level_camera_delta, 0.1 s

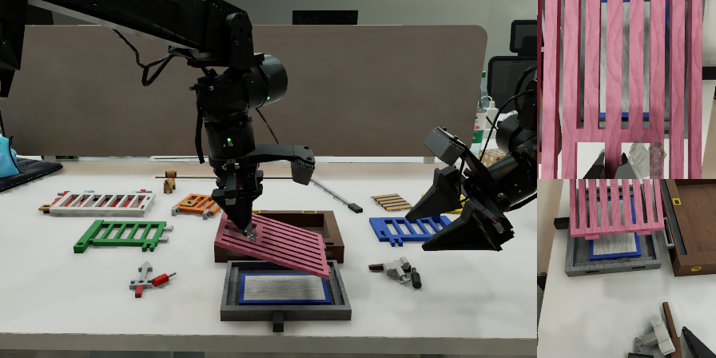R 198 248 529, -82 57 6, 8 1 100, 90. L -31 247 540, 13 99 3, -2 3 -100, 10. Camera 343, 0 32 95, 100 0 0

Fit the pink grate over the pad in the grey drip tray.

R500500500 L510506496502500501490
